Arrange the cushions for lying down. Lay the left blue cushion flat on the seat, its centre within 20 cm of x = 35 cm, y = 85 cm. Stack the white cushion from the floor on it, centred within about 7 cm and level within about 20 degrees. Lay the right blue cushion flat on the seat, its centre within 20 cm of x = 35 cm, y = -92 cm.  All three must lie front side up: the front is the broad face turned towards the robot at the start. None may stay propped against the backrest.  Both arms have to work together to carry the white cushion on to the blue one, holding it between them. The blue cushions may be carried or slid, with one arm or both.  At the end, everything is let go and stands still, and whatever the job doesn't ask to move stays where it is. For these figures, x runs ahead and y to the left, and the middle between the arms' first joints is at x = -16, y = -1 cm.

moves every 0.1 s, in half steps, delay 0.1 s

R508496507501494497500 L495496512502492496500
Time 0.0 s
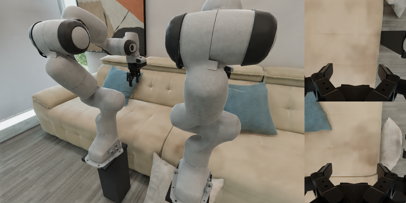C526 R584589444501600501456501410085e534505336 L467589495500600501459501409085e420506386

R517494513501490493500 L490494524505482493500
R528490521500486488500 L485490538507474487500
R530490524500482488500 L483490544507470487500
R534488527500480488500 L483488551508468486500
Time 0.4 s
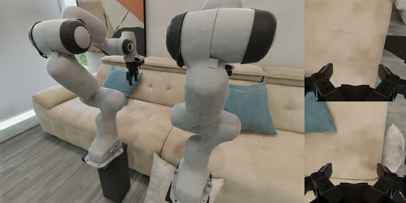C526 R588587447506600502464504407085e534504337 L465587501506600506473507404085e420506386

R536488528501480486500 L481490552508468486500
R537488529501480486500 L481488552507466484500
R535488529501480486500 L481488552507466484500
R536486528499480487500 L484488553508466486500
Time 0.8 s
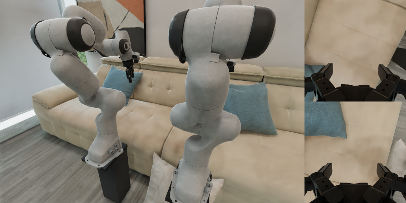C526 R595585452516599505479508403085e536502341 L461584511514598514499514401085e423505387

R536486528501478486500 L483490551508466486500
R536488528501478486500 L481490552508466486500
R536488528502480487500 L479488553507466484500
R536488528499480487500 L481488552507466484500
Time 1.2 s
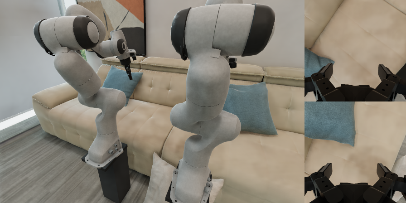C526 R602582458525596509495510401085e538501344 L457582522519595524526519405085e425503390

R539488528501480486500 L481488552508466486500
R537488529501480486500 L481488552508466486500
R536488528502480487500 L481488552508466486500
R539486528501480486500 L482488554510466485500
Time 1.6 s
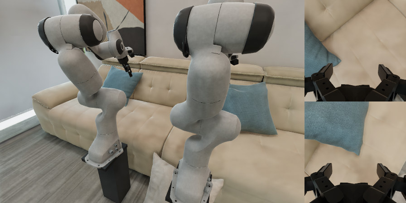C526 R609579464533594514511510401085e540500348 L453579532522591535551520416085e427502394

R537488529501478486500 L482488554510466485500
R536490528501480486500 L481490552508466486500
R536488528502480487500 L479488553508464486500
R538486527501480486500 L480486555508464486500
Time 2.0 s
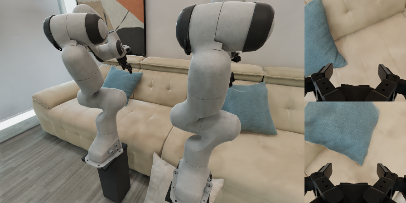C526 R616576469539590520527509404085e542499351 L448576543521586546572518433085e430500399

R536486528501478486500 L481488552508466486500
R537488529501480486500 L481490552508466486500
R537488529501480486500 L479488553508466486500
R537488529501480486500 L481488552508466486500
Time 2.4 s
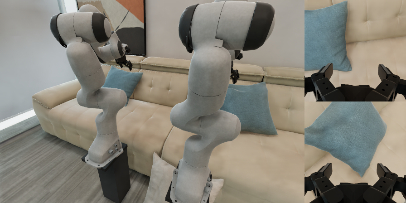C526 R623573475545585527542507410085e544498354 L444573553517581557589513455085e432498405

R534488527500480488500 L482488549508468486500
R523494517501488493500 L488494532504480491500
R520494514501490493500 L491496526503484494500
R513494515501490493500 L490494524503484494500
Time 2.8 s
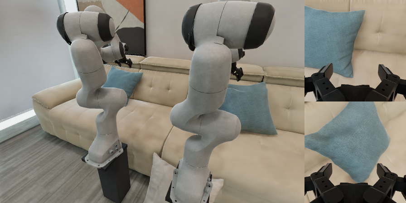C526 R629571479548582533553503415085e546498357 L441571561512577563596506474085e435498411

R517496513502490495500 L490494526504484495500
R516496512500492496500 L492500523502486496500
R509498508 L494498515502492496500
R505498509501496497500 L497498511502494496500
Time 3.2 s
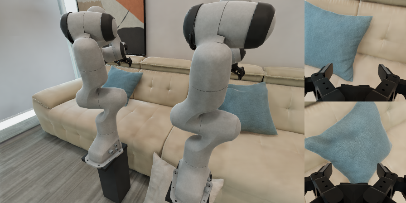C526 R632570481549580536558502418085e548498359 L440570566509575566599503484085e436497415

R507498508500494496500 L495498512502492496500
R511498507500494496500 L493498516502490496500
R511498507500494496500 L494498517501490497500
R509498508 L493498513501494497500
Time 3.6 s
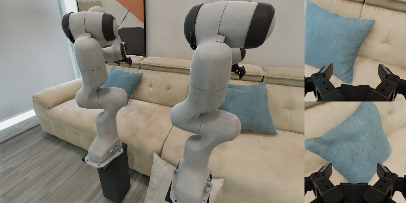C526 R633569483549578538561500420085e548497359 L439569568507574567599500489085e437497416

R505500504 L498500508
hold
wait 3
R513502523500490500500 L503506530503504501500
R525504544498482501500 L507512558506508499500
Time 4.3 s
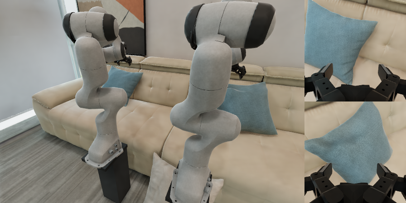C526 R634569484549578539563499422085e549497361 L438569570506573568600500491085e437497419

R531508551499480503500 L508518576507508496500
R529506550499480503500 L506520572505508497500
R522502547499478503500 L508512567506510499500
R528504549498478501500 L510510570506510499500
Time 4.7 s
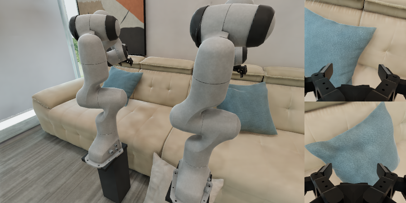C526 R640570493543578545573499432085e555498369 L440573583511570570599499485085e436498433

R529506550498478501500 L509516573508510498500
R529506550499478503500 L507516574508510498500
R527504551499478503500 L506512572507510496500
R527502551499478503500 L509512573505510497500
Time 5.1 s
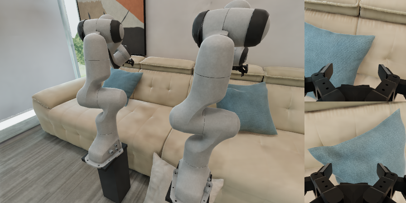C526 R645572503535579550583499444085e559499380 L441576598517567573598499478085e437502447

R527506551499478503500 L509512573505510497500
R529504550499478503500 L508514571507510496500
R529504550498478501500 L510514570507510496500
R527504551498478504500 L509512573508510498500
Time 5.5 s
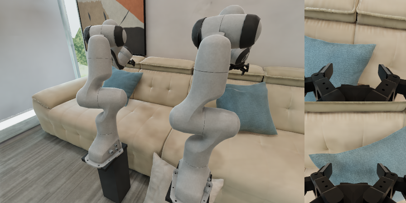C526 R651573513526580554591498458085e562503392 L443580612523563574596499471085e437509460

R527504551498478504500 L507512574506510499500
R530506552499478503500 L509514573505510497500
R527506551501480502500 L509512573507510496500
R524508551499480503500 L508510571507510496500
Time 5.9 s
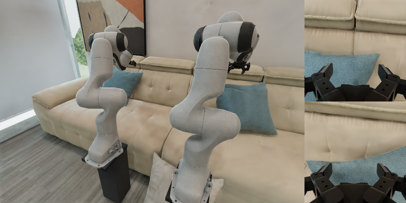C526 R657574523517581556596498473085e568508402 L445583626529560575594499465085e436517473

R525508548499482503500 L509514573507510496500
R524510546499482503500 L509516573506510499500
R521514545499482503500 L507514574506510499500
R516522544499486503500 L512520569505508497500
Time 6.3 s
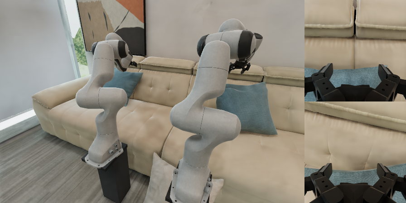C526 R661577532509582557599499486085e575516411 L447587640535556575591500458085e435529484

R515528542501490502500 L515524567505506497500
R512534537501492502500 L514528561
R507520524 L511514540502502499500
R504516516 L510512529
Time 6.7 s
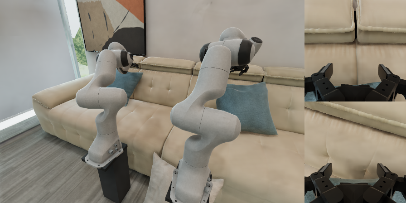C526 R664583540505582557600499492085e580524418 L450593653538553576589500455085e435544493

R499516514 L508512523
R500526516 L510522526
R503522517 L508520523
R501514511 L505510518
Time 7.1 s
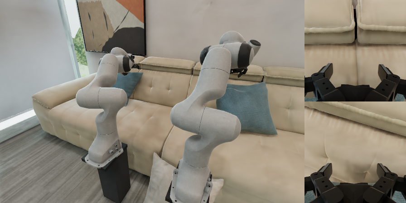C526 R664587543504582557600500493085e582527420 L452597657538553575589500455085e437554497

R500508509 L502504512
R502510508501498502500 L503506510
R501508506 L502506508
R501508506 L502504508
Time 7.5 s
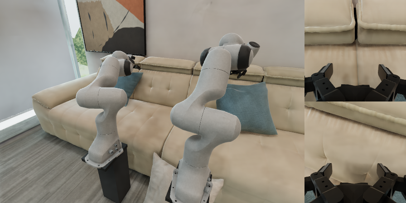C526 R665590545504582557600500493085e583529422 L453599660538553575589500455085e438560499

R498508505 L501506511
R499508507 L501508511
R500504504 L501504506
hold
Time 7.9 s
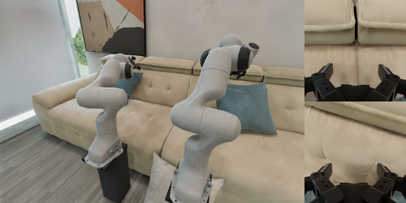C526 R665592546504582557600500494085e583531422 L454600661538553575589500455085e438565500

L497494499
L497496499
hold
hold
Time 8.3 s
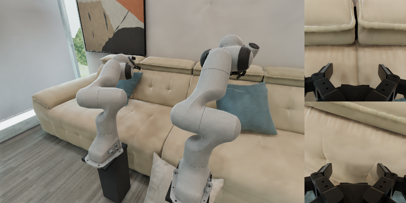C526 R665591546503582557600500494085e583531422 L454600662538553575589500455085e438566500

hold
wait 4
R497512490 L486506499
R495524482 L472510500
R486532483499494498500 L461516499
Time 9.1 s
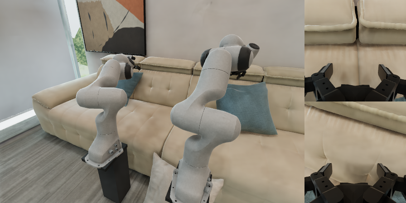C526 R664593545503582557600501494085e583530422 L452600661538554575589500455085e437566500

R476532490496490498500 L462516498
R471528498496490500500 L472522500
R473530497496490500500 L477526499500502500500
R474536494493488499500 L485532497
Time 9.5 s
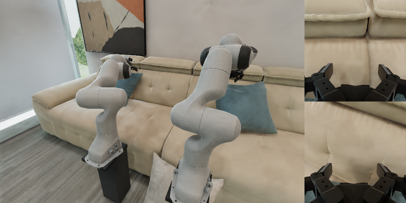C526 R660598544500583556600500500085e582529421 L445604661538554575589500455085e434566500

R474538491493488499500 L489534497498500501500
R482532485493492499500 L490540494495500503500
R492528477493496499500 L489546493492500502500
R504524466490498499500 L484550488489500504500
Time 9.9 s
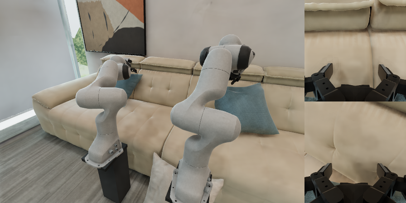C526 R655603543496585553600501507085e582528421 L443608660539555574589500454085e433567500

R511524462487500498500 L480558486487498505500
R524538452476500498500 L470566476478498510500
R528552448466500496500 L467560470475498512500
R526548457470500496500 L476534477481500511500
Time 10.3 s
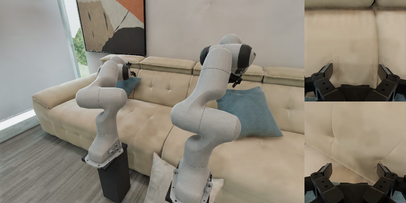C526 R657609535496590542600501508085e582528421 L439619657535565567589500454085e433568500

R526546465477502497500 L477530479484500509500
R525548458477502497500 L476540477483498510500
R530556451475502496500 L469548474481498511500
R530558455485500497500 L467538482486496508500
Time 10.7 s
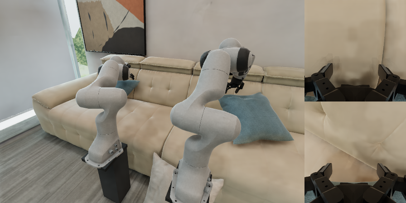C526 R661619527497596526600501508085e584533424 L435626652530575558589500454085e432567500

R526552457493500499500 L469536485490494506500
R526552453 L467538486490492506500
R524552449 L468536493493492504500
R521552451 L469530499497490502500
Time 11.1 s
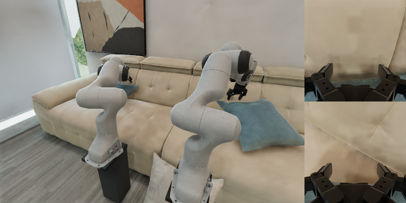C526 R666630518497598521600501508085e586535424 L427634648525581553591500458085e431568500

R518548451 L466530501498490501500
R499538441497492499500 L457534497498486501500
R480532428497482499500 L450538496498482501500
R469530425497480499500 L443546493499482503500
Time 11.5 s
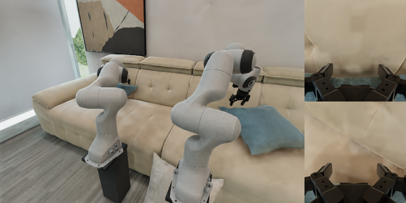C526 R667637509497598522599500513085e587533421 L421639648520582554594499466085e430571500

R463528422496480500500 L445550488497484502500
R457524428496476500500 L445550485494484501500
R452516428496474500500 L445538485492482502500
R455512429497472499500 L446530487492480502500
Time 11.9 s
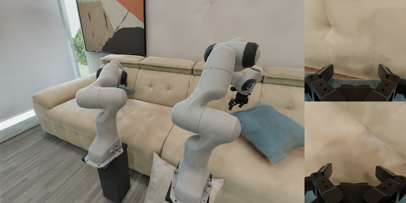C526 R658639498493598521595500530085e584524415 L410647646513583554598499478085e428574500

R461510428499472498500 L445524485492480502500
R465510430499472498500 L445518483492480502500
R477510423499474498500 L445512476488480502500
R489508419497474499500 L447508470485480502500
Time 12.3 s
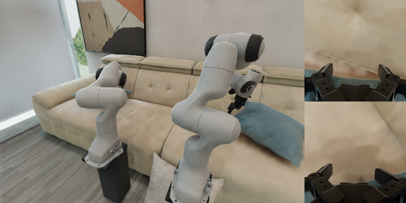C526 R649640485489598519587500550085e581516407 L399650643504586550600499492085e426575500

R496508420497478499500 L453506469484482500500
R521512424497486499500 L466504464482488501500
R543514430497492499500 L478504457479494500500
R555516434 L484502459479494500500
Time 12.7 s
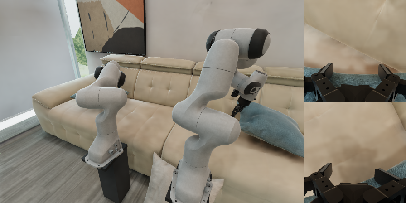C526 R649638473487598517578499562085e580512401 L390651637499592540600500503085e425573500

R562518435497498499500 L488498459481496499500
R565518440 L490498458484498500500
R569518443 L493496456483500498500
R500500500500500500500 L500500500500500500500
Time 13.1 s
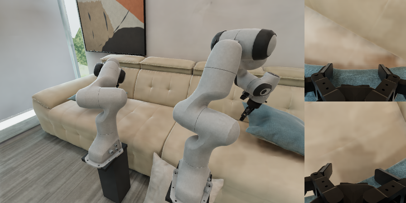C526 R658638464487597518577499564085e584513398 L387650629499596529600500506085e425568499

R500500500 L500500500500500500500
R483500510 L501506502
L501500493
R507502492 L501496497
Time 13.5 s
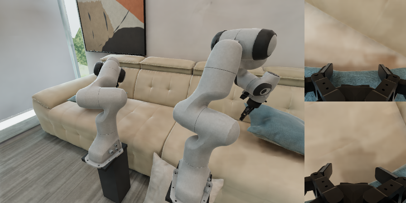C526 R658638465487597518577499564085e584512398 L387649628498596528600500506085e425566499

R502502496 L503504501
L503504501
L504502502
L504502502
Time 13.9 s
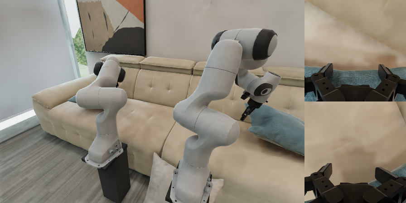C526 R659638464487597518577499564085e584512398 L387649627498596527600500506085e425565499

hold
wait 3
R492502527496490498500 L499498494497500499500
R483504555493480495500 L498498488495500498500
R478504570490478494500 L497496483493500499500
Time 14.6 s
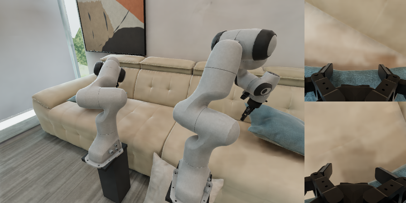C526 R658638466487598515574499568085e584513399 L387649627499596527600500506085e425565499

R494514566492480493500 L496496481493500499500
R514522557493480495500 L497496479493500499500
R517526559495480496500 L496498477491500500500
R522520538496486498500e532532516 L497496474492500502500
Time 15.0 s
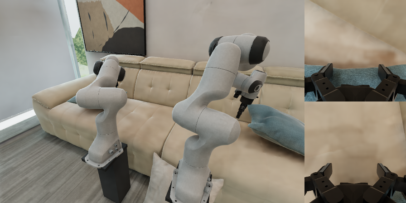C526 R658642479490599507562500578085e586519406 L387648625500597524600499505085e425563499

R527508512498492497500e530520497 L497496474
R548498475 L496494472
R554498462 L495492471496500500500
R544498468501500502500 L495494475
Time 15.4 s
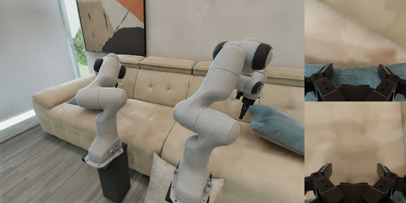C526 R665644480492600505558501581085e592524408 L387646621499598522600500505085e427559498

R547500462501504502500 L496492481
R554500458e534510471 L498490485
R557500454500504500500e537510468 L497486486
R553498456 L498484488
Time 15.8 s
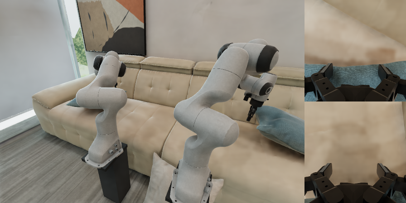C526 R675644472491599506560501580085e596525405 L386644619499598521600500505085e427555497

R542496465 L498484492
R532494475501502502500 L499488494
R530494476e521506477 L500490496
R521486484e516500472 L500490496
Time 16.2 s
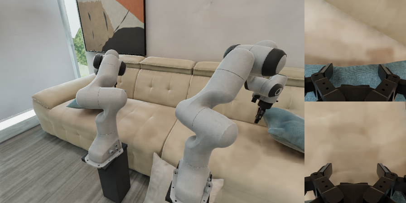C526 R683644465491599505561501579085e601527401 L386641618499598521600500505085e428553496

R511480491 L499488498
R504476500 L499488498
R501478502 L499490498
R501480502 L499494498
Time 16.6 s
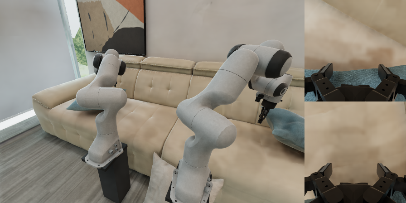C526 R686641463491599506562501579085e603527397 L386639619499598521600500505085e428552496

R498482501e504492479 L499494498
R498478504e505492476 L499494498
R497480502 L499494498
R495488503 L498496497
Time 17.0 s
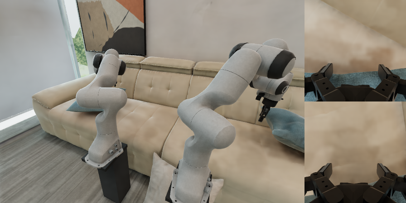C526 R686638463491599506562501579085e603526395 L386638619499598521600500505085e427552496

R496494505 L498496497
R498496504 L500498496
R499496503
R499496503
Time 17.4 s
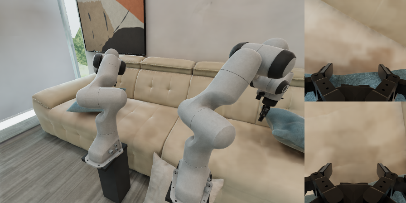C526 R686637463491599506562501579085e603526395 L386638619499598521600500505085e427552496

R497496502
R497498502
hold
hold
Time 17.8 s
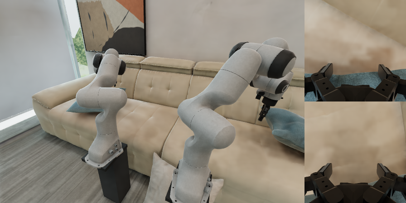C526 R685637463491599506561501579085e603525395 L386638618499598520600500505085e428551496

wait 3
R503460501501514493500 L502472499498504504500
R503420501502526487500 L504444495495506507500
R499398498500530484500 L508428493492506509500
R497412495501530486500 L507434492492506509500
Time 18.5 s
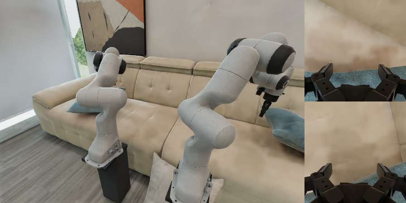C526 R686626464498600508571496570085e598520393 L386631618496598518600504502085e429549495

R502440496501530486500 L507446489492508509500
R506444494501530486500 L511444487494508510500
R504448495500532484500 L519438478493510511500
R507454496500534484500 L524440473492510514500
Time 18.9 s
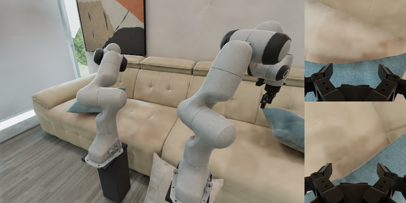C526 R687612463509599508584488553085e589513391 L389619615490599514599511496085e432544493

R508466493502534483500 L531450466488512516500
R508470493502532483500 L534454462488512516500
R506470494500532484500 L538458458488512516500
R504470495500532484500 L537458456490512515500
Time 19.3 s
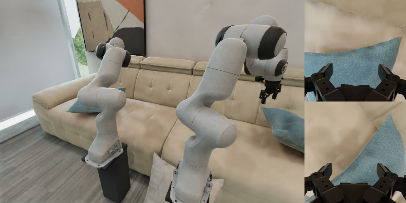C526 R688604462523597506592477530085e584509390 L396608608480598507597521486085e439535488

R508470498501530486500 L541462454490512515500
R508472493501530486500 L541462454490512515500
R508472493501530486500 L540462457489512518500
R506470494500530484500 L540462457489512518500
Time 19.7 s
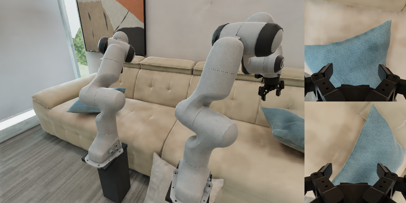C526 R690598461533594501594467509085e580507390 L404600599470595502592530475085e446526481

R504470495500528484500 L542462456491510517500
R506470494499530487500 L541462454490510515500
R508470493499530487500 L539462455490512515500
R509468495501530486500 L540462457489512518500
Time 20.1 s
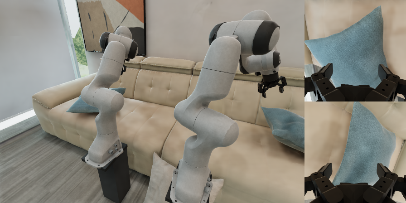C526 R691592461542591494590458488085e577506390 L413592590459591498586538465085e452520473

R509468495500530484500 L542462456489512518500
R506470494500532484500 L542460456491512517500
R507468496499530487500 L536462461492510514500
R508474498500524488500 L529470465493508511500
